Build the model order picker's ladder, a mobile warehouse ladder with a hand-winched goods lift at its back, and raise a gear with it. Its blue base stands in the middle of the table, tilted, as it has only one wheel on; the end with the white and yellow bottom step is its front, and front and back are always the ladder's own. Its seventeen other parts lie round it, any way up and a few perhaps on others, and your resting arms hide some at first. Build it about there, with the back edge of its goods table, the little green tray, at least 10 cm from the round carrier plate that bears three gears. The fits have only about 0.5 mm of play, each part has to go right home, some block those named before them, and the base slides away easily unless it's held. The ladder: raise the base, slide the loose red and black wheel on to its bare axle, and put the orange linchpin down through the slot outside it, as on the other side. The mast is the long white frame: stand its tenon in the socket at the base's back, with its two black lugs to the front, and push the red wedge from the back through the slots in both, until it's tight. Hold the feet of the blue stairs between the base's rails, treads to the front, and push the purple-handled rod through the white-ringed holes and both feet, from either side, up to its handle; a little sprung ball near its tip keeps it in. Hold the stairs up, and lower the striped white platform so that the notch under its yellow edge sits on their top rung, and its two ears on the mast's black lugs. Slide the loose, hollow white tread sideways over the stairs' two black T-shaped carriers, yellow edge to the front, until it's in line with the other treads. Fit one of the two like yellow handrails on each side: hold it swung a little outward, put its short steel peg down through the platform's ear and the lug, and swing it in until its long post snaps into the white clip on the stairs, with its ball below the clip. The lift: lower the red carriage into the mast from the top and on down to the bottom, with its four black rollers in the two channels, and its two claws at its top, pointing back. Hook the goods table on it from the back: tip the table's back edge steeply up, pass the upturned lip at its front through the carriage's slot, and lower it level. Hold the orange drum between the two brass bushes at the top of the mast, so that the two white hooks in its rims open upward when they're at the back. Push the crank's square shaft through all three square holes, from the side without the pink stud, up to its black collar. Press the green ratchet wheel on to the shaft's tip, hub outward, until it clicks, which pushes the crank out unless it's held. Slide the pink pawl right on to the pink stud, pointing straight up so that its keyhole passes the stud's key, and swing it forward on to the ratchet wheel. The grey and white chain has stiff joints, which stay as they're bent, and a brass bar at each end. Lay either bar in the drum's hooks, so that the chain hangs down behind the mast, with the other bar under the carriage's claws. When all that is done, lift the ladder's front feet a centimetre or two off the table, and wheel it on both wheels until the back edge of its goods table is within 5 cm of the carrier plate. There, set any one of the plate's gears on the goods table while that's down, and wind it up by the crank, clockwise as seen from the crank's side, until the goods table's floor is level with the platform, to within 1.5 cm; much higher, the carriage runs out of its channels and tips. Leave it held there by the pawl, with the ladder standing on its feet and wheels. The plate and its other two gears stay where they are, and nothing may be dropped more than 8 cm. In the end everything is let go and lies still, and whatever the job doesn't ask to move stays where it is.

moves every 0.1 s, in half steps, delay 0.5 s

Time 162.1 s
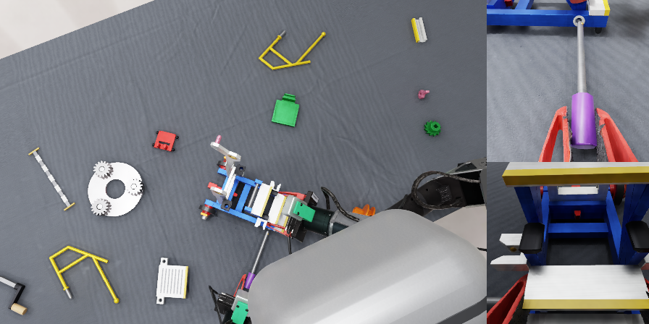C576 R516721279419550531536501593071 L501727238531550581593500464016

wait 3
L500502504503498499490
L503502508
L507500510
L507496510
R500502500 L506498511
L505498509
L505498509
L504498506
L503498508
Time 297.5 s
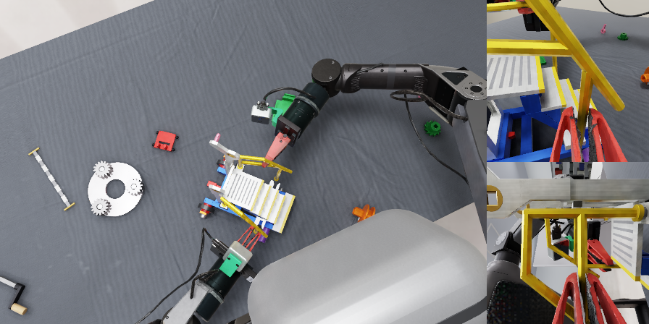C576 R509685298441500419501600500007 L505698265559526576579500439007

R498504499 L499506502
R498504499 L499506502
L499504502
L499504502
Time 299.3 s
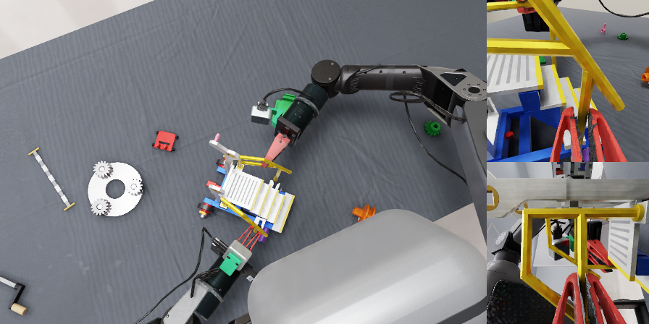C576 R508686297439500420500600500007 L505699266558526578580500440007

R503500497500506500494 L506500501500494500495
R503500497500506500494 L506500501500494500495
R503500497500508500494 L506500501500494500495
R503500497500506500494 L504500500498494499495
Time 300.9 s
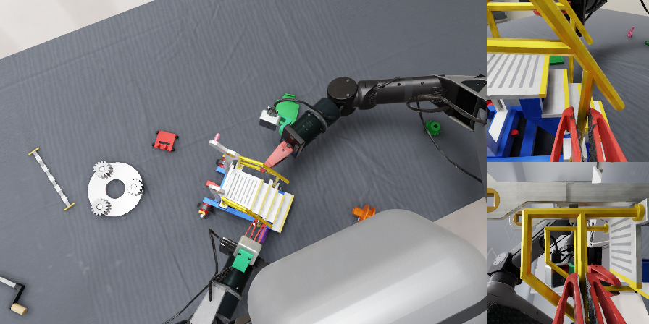C576 R508686295426500433500600500006 L507699270543526586589500455007

hold
R501500498500500500514 L501500498500500500514
R501500498500500500507 L501500498500500500507
hold
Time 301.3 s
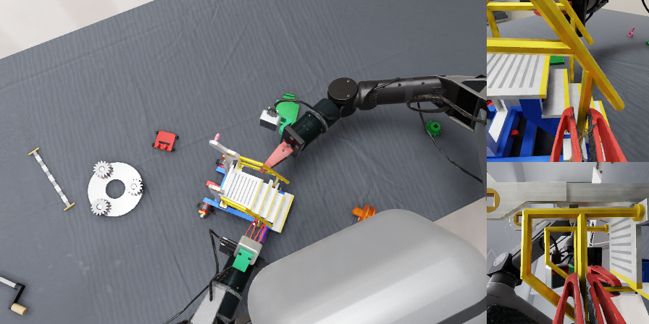C576 R508686295426500433500600500006 L507699270543526586589500455007

R499492506 L498492504
R509494515 L494490495
R516494523 L491488487
R522496528 L489488480
R517496525 L490494482
R515500525503500499500 L490496482
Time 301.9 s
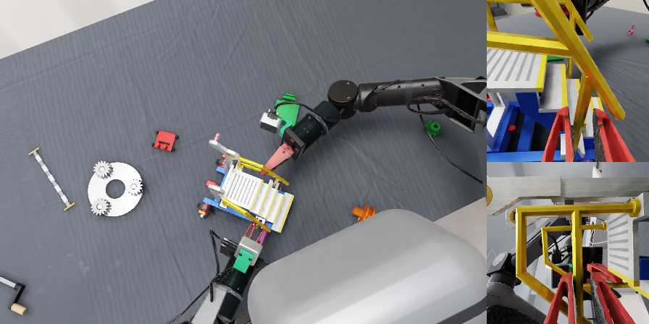C576 R508687294426500433500600499014 L507700269543528586589498455014

R516502523 L491496481501500498500
R519504526502498501500 L488498477
R521504527500498500500 L488500477501498498500
R510500518 L491498485
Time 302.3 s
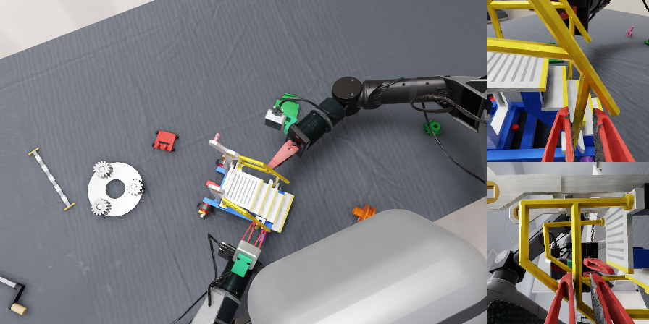C576 R512687297426500433501600499014 L506699267543527586590499455013

R507506514501498498495 L496504489500498496495
R508514512501494498495 L496508494502498495495
R509520515501492498500 L497516492
R504520511499490497500 L497518492501498498500
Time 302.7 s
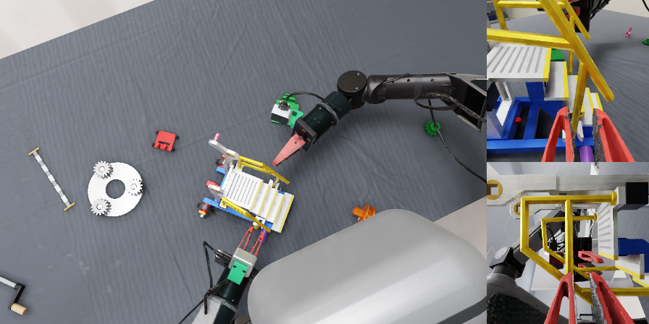C576 R516689300428501431501600500014 L504698263543526587590499456013

R501514507499494497500 L498512495
R497516503499494497491 L501514498502500496494
R500522500499492497491 L501516503502500496494
R498528499499490497500 L503518503501500498500
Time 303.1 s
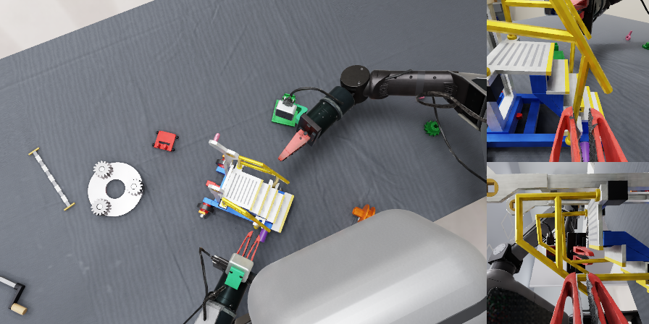C576 R519691303430503429503600501008 L504700262542524587590496457007

R496528498499490497500 L505516504502498496500
R495526498499492497500 L506514505
R495516498499494497500 L507510503502500496500
R494512495498494499500 L507504508
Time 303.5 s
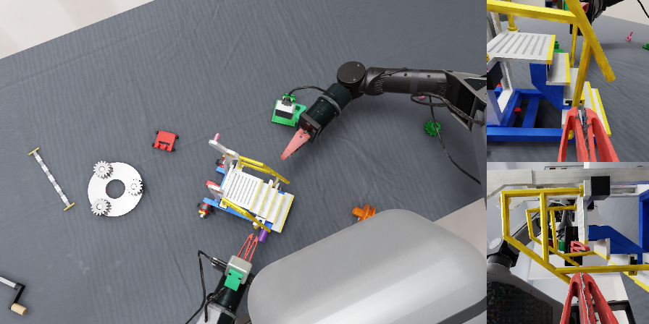C576 R520696304434504425505600501000 L503703262542522588591494458000

R493512492498494499500 L508504512
R492516490499494497500 L509502515
R494514489 L508500517
R493510490498496499500 L506500516503500499500
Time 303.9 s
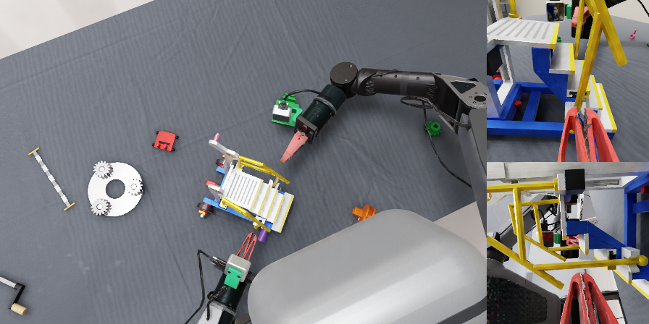C576 R520701304439506421507600502000 L503706262541521589591493459000

R494510493498494499500 L504500515
R494508495 L503498512
R491504491 L502496510
R493500490 L499496506
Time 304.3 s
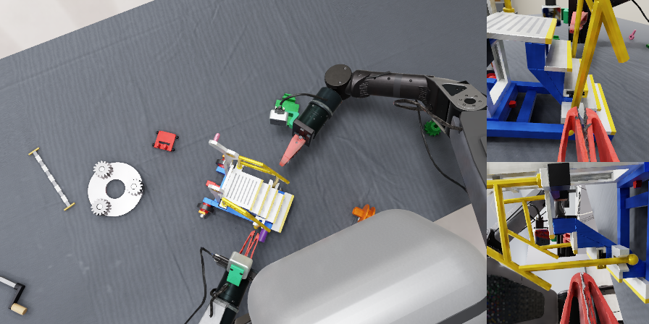C576 R520704302442507419509600502000 L505707264542521588591492459000

R493500490 L500496504
R493498490500498500500 L498496504
R493500490 L498496504
R493498492 L499496502
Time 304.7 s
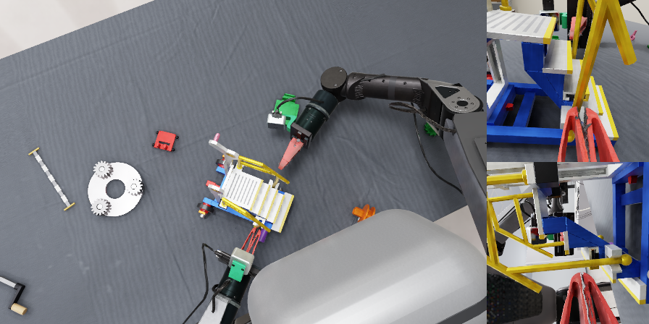C576 R520706301444507418510600502000 L505708265542521589591492459000

R493498492
R493498492
R493498492
R494498493
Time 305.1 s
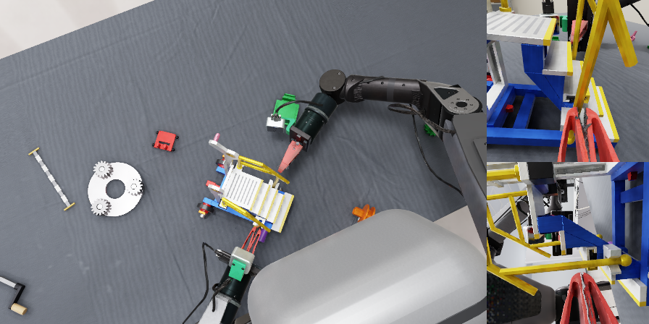C576 R519707299445507417510599502000 L505708266542520589591492459000

R494498493
R494498495
R494498495500498500500
R494498493
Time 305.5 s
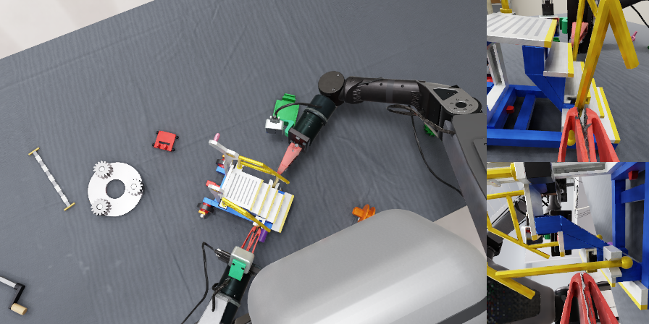C576 R519707298445507417510599502000 L505707266542520589591492459000

R493496492
R492496494
R494496493
R494498493
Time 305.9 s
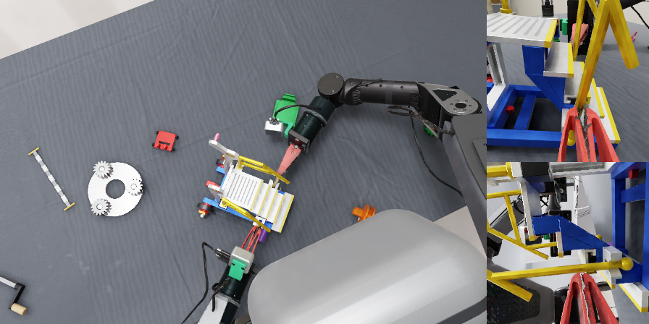C576 R519708298445508417510599502000 L505707266542520589591492459000

R495498496
R496498498
R496496500
R496496500
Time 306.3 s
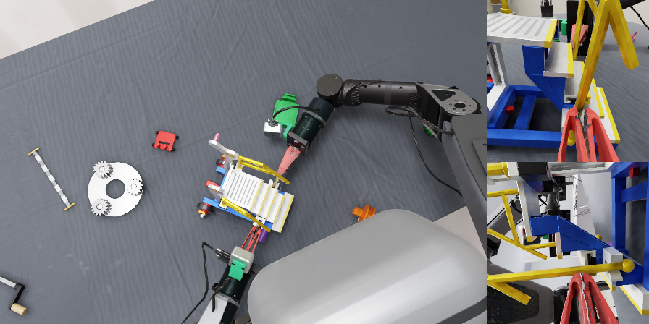C576 R518708297445508417510599503000 L505707266542520589591492459000

R496496500
R496496500
R497498501
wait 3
R497498497 L502500505
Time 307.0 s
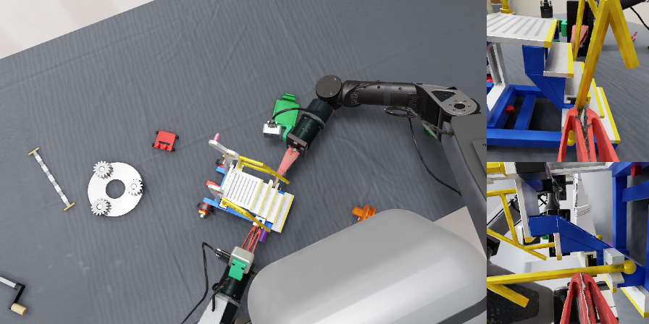C576 R518708296446508416510599502000 L505707266542520589591492459000

R496498494 L503500508
R495498491 L504498511501502498500
R497498492 L502498510
R499500493 L500500509
R499500493 L502500510
R500500496 L501500507
R501502494 L501500507
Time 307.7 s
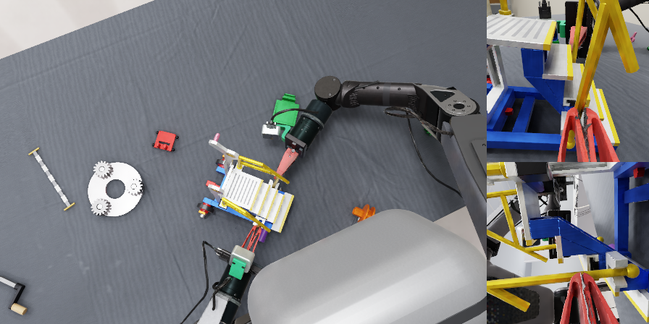C576 R517708295445507417510599502000 L506707267542520589591492459000

R501502494 L503500508
R501502494 L502500510
R502504492 L502502510
R502504492 L500502509
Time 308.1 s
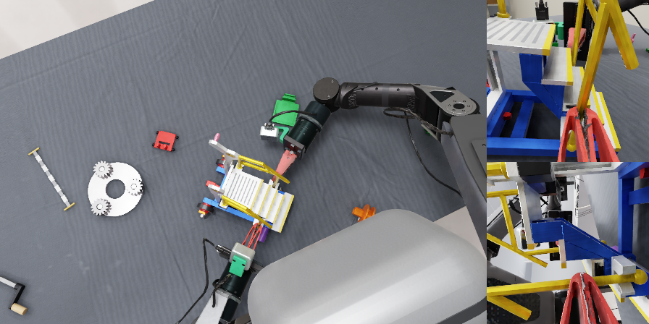C576 R516707294445507417510600502000 L506707268543519588590491458000

R502504492 L500502509
R501504494 L501502507
R502504492 L501502507
R502504492 L501502507
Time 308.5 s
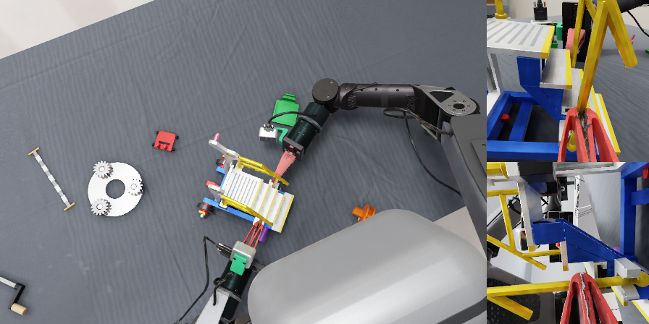C576 R515707293445507417509600502000 L507706269543519588590491458000

R502504492 L501502507
R502504492 L501502507
R502504492 L501502507
R502504492 L499502506
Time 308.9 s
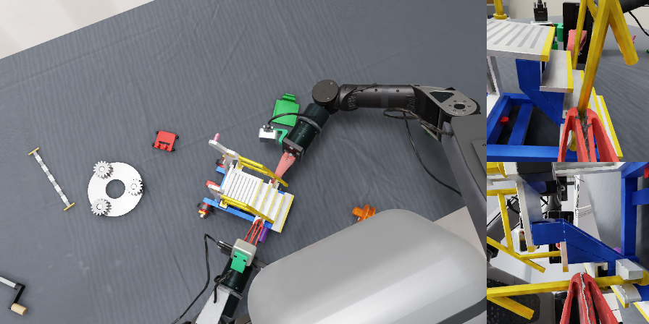C576 R515707293445507417510600502000 L507707270543519588590491458000

R502504490 L500502504
R502504492 L499502506
R502504492 L499502506
R502504492 L500502504
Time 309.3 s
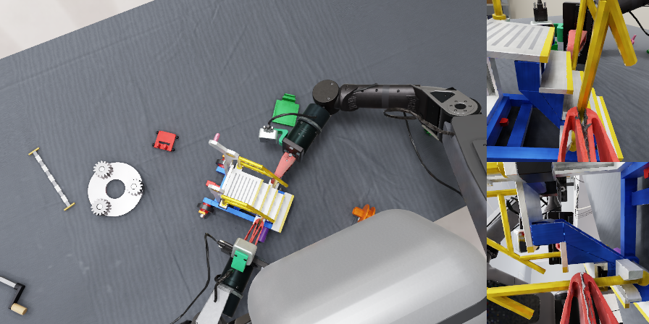C576 R515707293445507417510599502000 L507707270543519588590491458000

R501504494 L500502504
R501502494 L500502504
R499502493 L500502504
R499500493 L500502504
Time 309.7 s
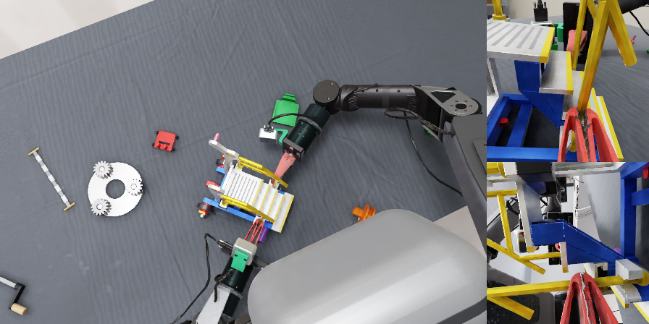C576 R515707293444508417510599502000 L507707270543519588590491458000

R498500495 L500502504
R498500495 L500502504
R500500496 L500502504
R500500496 L500502504
R500500496 L500502504
R500500496 L500502504
R500500496 L500502504
R500500496 L500502504
R504500506 L496502494
R507500519 L492502483
R511498529 L488504473
R509496544 L486502467
R509494548500506500500 L490504469
R510488555505510502500 L487504474
R509480557511510505500 L484504477497500501500
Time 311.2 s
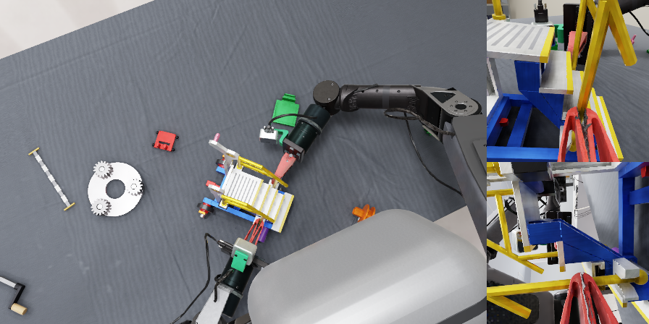C576 R516708292446507416510599502000 L507706270543519588590492458000

R512476560515510505500 L479504479497500503500
R510478560514510504500 L486502483
R508476550514510504514 L482502492494500504500
R507476543515512505505 L477502498493500506500
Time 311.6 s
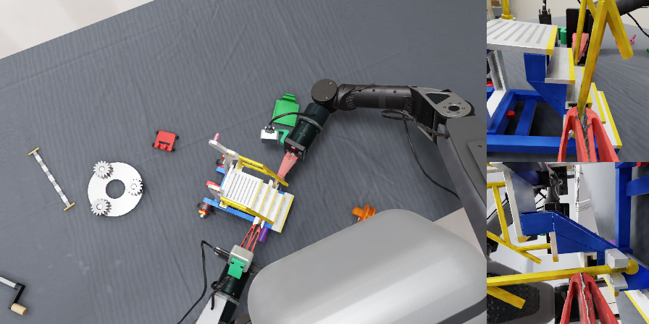C576 R517709294448506415509600502000 L505706266542519589591492458000

R507470543517512506500 L469500506495498506500
R508472545517510506500 L465500508495498506500
R508470545517510506500 L468500507495500506500
R505476542514510504505 L476498504498500505500
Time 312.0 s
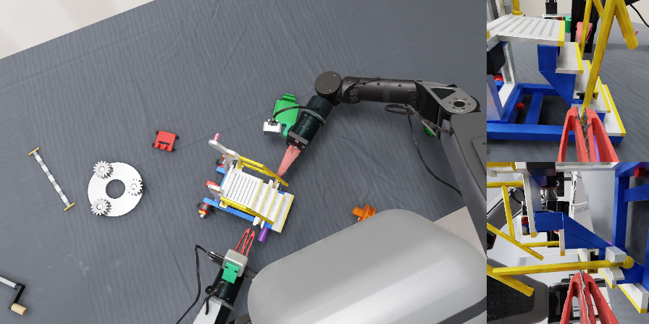C576 R518707297447510416506599508003 L502707264542522588591492459000

R506476540511510505517 L477498507496498505514
R505478537511510505516 L476500509493500506514
R505476537512510503509 L472500513494500508511
R505476537514510504500 L471500515495500506500
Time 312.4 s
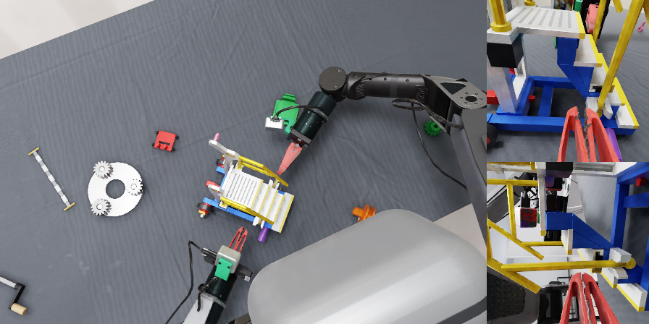C576 R518704298446516418502598517000 L496708266540527587591494460000

R505474537513510506500 L472500513495498506500
R505474537513510506500 L469502514494498508500
R505476537512512503500 L469502514494498508500
R505476537512510503500 L472500513495500506500
